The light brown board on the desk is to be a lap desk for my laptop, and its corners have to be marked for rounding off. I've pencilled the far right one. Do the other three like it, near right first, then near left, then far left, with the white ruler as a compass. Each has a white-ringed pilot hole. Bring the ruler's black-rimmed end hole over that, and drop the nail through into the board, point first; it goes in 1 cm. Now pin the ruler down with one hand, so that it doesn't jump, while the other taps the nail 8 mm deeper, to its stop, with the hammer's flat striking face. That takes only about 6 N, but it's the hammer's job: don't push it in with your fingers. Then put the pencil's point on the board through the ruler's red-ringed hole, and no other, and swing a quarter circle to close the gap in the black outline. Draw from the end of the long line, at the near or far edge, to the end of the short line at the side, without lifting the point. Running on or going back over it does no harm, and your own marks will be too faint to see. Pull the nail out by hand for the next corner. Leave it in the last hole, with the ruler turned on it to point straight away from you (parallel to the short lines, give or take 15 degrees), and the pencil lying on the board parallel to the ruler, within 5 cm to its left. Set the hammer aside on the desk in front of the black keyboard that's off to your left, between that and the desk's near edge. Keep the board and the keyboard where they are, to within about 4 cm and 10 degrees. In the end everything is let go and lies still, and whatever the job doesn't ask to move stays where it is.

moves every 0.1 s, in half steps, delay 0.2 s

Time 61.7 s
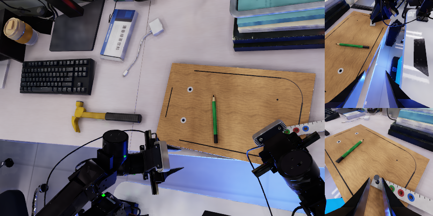C562 R479700284457556571585500552027 L419694268577564509510503401046

hold
hold
hold
R502502500500500500473
R502502500500500500473
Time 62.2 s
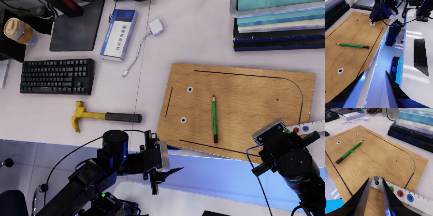C562 R479699284457556571586500552027 L419694268577564509510503401046

R500500498500500500486
hold
hold
R502500500
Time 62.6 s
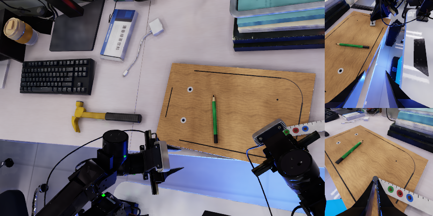C562 R479699284457556571586500552004 L419694268577564509510503401046

R500492500
R500484500
R500478500
R500474500
R500472500
R500472498
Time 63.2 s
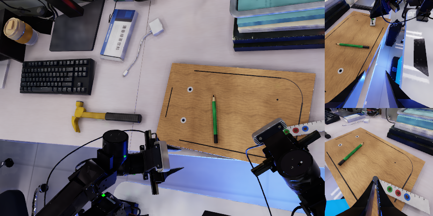C562 R479695284457555572586500551004 L419694268577564509510503401046

R502470500 L508496501500500502500
R504466501 L515492504499502504500
R525466519500504500497 L547482515500502512500
R545466534500508500497 L572478524499502518500
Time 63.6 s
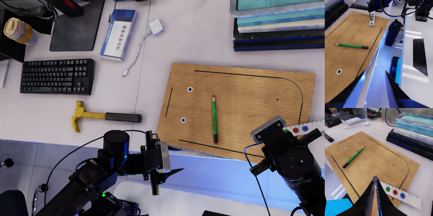C562 R479689284457555572586500551004 L420693267576564507508502400046

R571472554498516498497 L598478532501502520500
R587476568498522498497 L608484537501500522500
R596484577500524498497 L617488537501500522500
R598488577500522498497 L614492536501498520500
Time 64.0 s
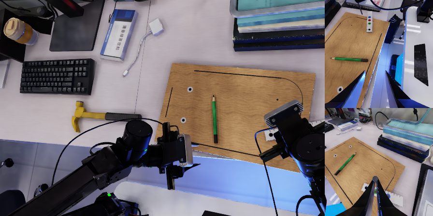C562 R493683295467555576592500540004 L438689272568574502502502400046

R596486579500522500497 L612500532499500520500
R597484581502522500497 L612504532499500522500
R592486577502526500497 L606512531500502524500
R590486576502532500497 L597520528500504526500
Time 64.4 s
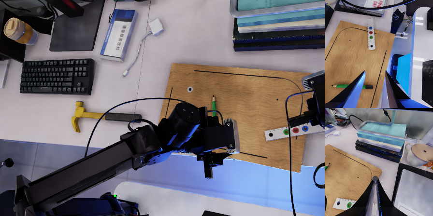C562 R513682310481557580597500522004 L461688278558581500499501400046

R567488557502530500497 L565524519499502522500
R548490537502526500497 L538522511500500516500
R523494519502516502497 L513510506501498510500
R507494509502506502497 L503502506
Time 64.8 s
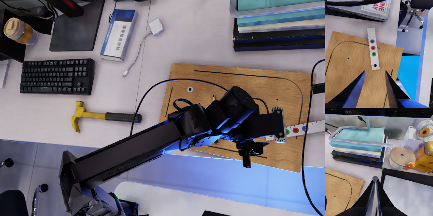C562 R526681320497557582600500504004 L476692282547588497495499400046

R501494504 L499496504
R501494504 L501496504
R499494504 L501496504
R499494504 L499498504
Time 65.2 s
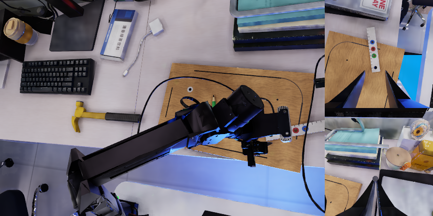C562 R527681321499556583600500501004 L477693283546589497495499400046

R499496504
hold
hold
hold
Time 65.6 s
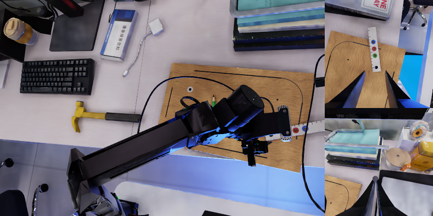C562 R527680322499556583600500501004 L476693283545589499496500400046

hold
L500502500499494508500
L500506500499488518500
L498530498498484527500
L492552497496482529500
L490554497497488521500
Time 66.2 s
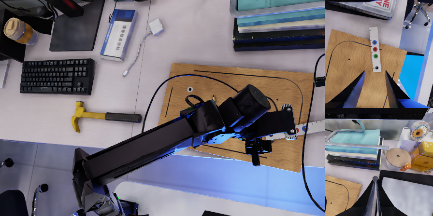C562 R527680322499556583600500501004 L478693283538592501502500400046

L494542499499494508500
L498524502
L500516502
L500508502
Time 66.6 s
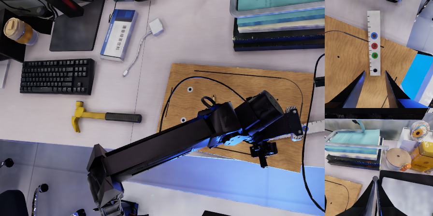C562 R527680322499556583600500501004 L477701282530595502507499400046

L500506502
L498506502
L498504502
hold
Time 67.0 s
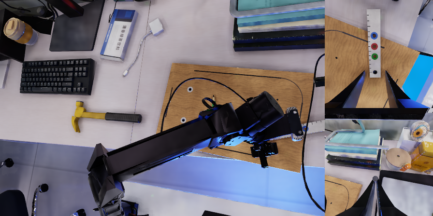C562 R527680322499556583600500501004 L477702282530595502507499400046

L498504500
hold
hold
hold
hold
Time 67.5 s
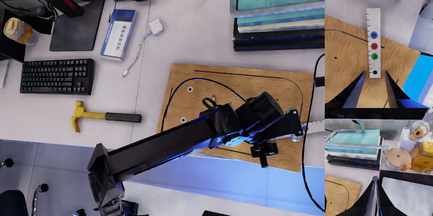C562 R527680322499556583600500501004 L477702282530595502507500400046

L500504500
L500506502
L500504502
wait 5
L500502500500500500466
L500502500500500500466
L498504500500500502479
L496502499498500502488
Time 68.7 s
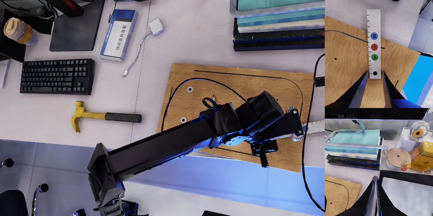C562 R527680322499556583600500501004 L477702283531595501507499400025

L492498499500502502488
L488492500501504504488
L469478507503522508490
L447464510506538513490
R488502500500496500497 L423460515507562517490
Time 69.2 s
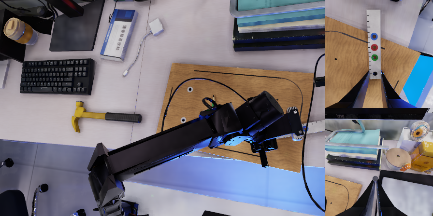C562 R527680322499556583600500501004 L476702283530596501503500400025

R474502500500494500497 L416460520509580517490
R436508501500484500497 L406466518504590514490
R407512501500476500497 L399474517500594512490
R387516502500474498497 L395480517495594509490
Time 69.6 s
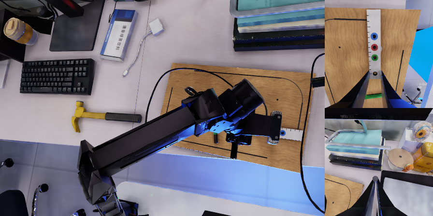C562 R522680322495555583600500506004 L460697289516599495462501407025

R379518502500474498497 L395484517493592505490
R377516502500476498497 L395488517490592501490
R382512505500478500497 L397490517488594498490
R385510505502478500497 L403498514485594492490
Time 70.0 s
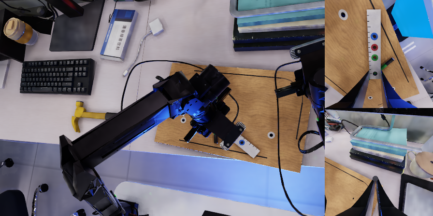C562 R498684322479556580597500525004 L440695296505599485420494440026

R387512504502476500497 L411502511480594489490
R416508504502480500497 L426512509484576486490
R444504504500486498497 L440522505486558488490
R476500501500492498497 L465524499491534491490
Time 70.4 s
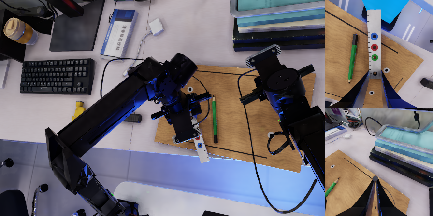C562 R476686323466556576591501540004 L424697301498597475401495489026

R494502499 L486518498495516495490
R499506496 L499508496497506496490
R501506496 L501504496
R499506496 L501502496
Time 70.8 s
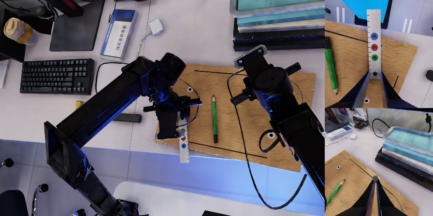C562 R474685324464555575590501543004 L420701302497596472400498503026

R500504498 L501502496
R500504498 L501500496
L501500496
L501500496
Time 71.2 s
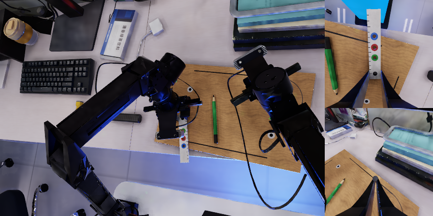C562 R474686323464556575590500543004 L420702302497596472400498503026

L501500496
L501500496
L501500496
L501500496
L499500496
L499500496
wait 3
L501498496
L501498494500500498490
L501498494
L501500496497498496490
hold
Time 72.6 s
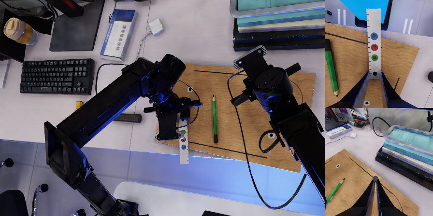C562 R474686323464556575590500543004 L420702301498596471400499503026

hold
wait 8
L502498498500498498522
L502498498500498498522
R489500496500496500497 L497494496498498500515
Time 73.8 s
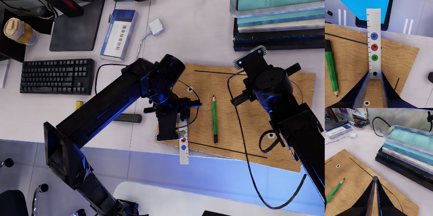C562 R474686323464556575590500543004 L420702301499596471400500503031

R476500489500494500497 L490490499
R444500476500484500497 L475468498496494501500
R420500465500478500497 L467448499495488497500
R401500456500474500497 L450442493486466490500
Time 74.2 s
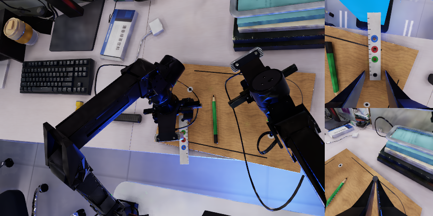C562 R469686321461556573588500547004 L419701299498595468400499502046

R392496455502474502497 L438450491478446485500
R390498453502476502497 L431466486467430483500
R392498455500478502497 L435478485465422479500
R393498459500480502497 L444486488466418475500
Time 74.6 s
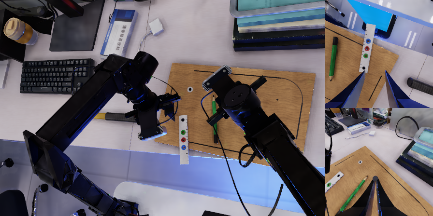C562 R449687312449556565578500562004 L405693298516590459404504472046

R395502459500480502497 L448488491468418472500
R403512458500482500497 L461490496470420472500
R407518461500482500497 L471490498472422472500
R434516475500490502497 L488490504480440477500
